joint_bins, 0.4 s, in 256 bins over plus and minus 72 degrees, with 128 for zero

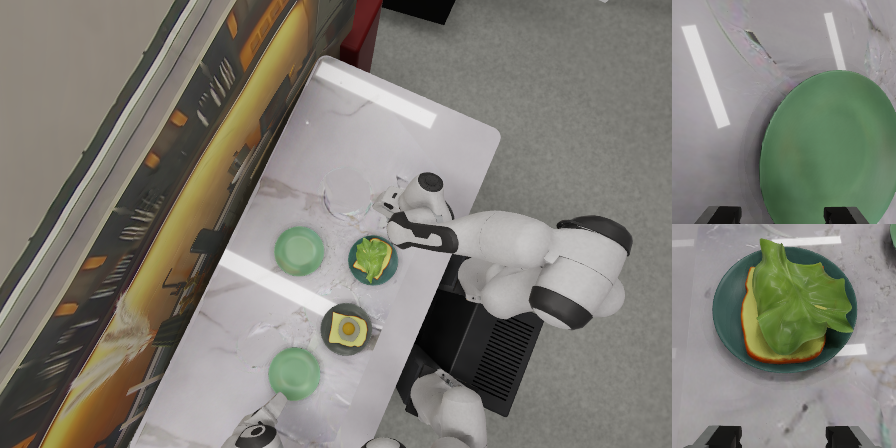R joints -29 -4 20 -161 44 149 -88, 349 -261 125, 4 34 -94, 99 -12 0, 40. L joints 25 30 3 -114 -20 124 108, 495 438 91, -15 -37 -92, -33 -85 40, 39. Camera 483 -63 1361, 4 -9 -99, -92 -40 0

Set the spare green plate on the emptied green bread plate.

128 128 128 128 128 128 128 131 128 138 126 131 125 135 130 104
